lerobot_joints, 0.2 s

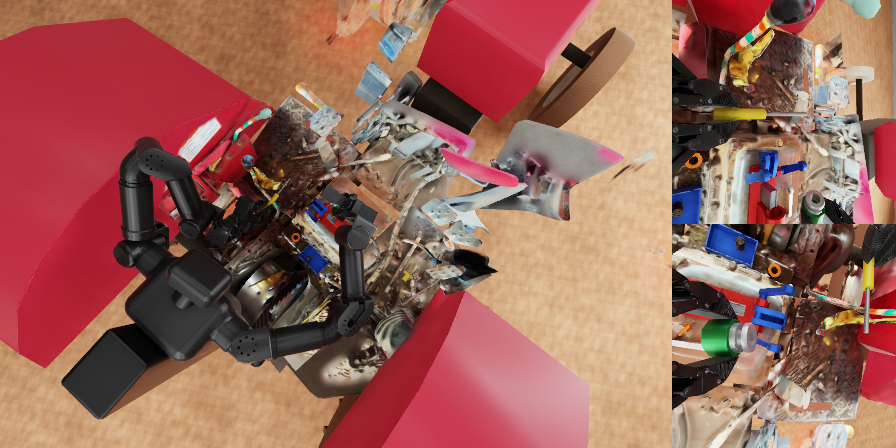R joints -76 -39 63 -89 -3 33 85, 544 -116 253, 3 38 -92, 98 19 11, 48. L joints 46 157 34 -161 140 -56 71, 361 89 258, 68 1 -73, 1 -100 0, 16. Camera 324 -289 1586, 12 10 -99, 66 -76 0
{"right_j1.pos": -76.1, "right_j2.pos": -38.9, "right_j3.pos": 63.4, "right_j4.pos": -88.6, "right_j5.pos": -2.7, "right_j6.pos": 32.8, "right_j7.pos": 84.7, "right_grip.pos": 47, "left_j1.pos": 46.1, "left_j2.pos": 157.3, "left_j3.pos": 34.2, "left_j4.pos": -160.6, "left_j5.pos": 139.5, "left_j6.pos": -55.7, "left_j7.pos": 70.5, "left_grip.pos": 16}

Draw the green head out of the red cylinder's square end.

{"right_j1.pos": -80.3, "right_j2.pos": -31.7, "right_j3.pos": 69.6, "right_j4.pos": -79.5, "right_j5.pos": 3.2, "right_j6.pos": 35.4, "right_j7.pos": 87.5, "right_grip.pos": 35, "left_j1.pos": 46.1, "left_j2.pos": 157.3, "left_j3.pos": 34.2, "left_j4.pos": -160.6, "left_j5.pos": 139.5, "left_j6.pos": -55.7, "left_j7.pos": 70.5, "left_grip.pos": 0}
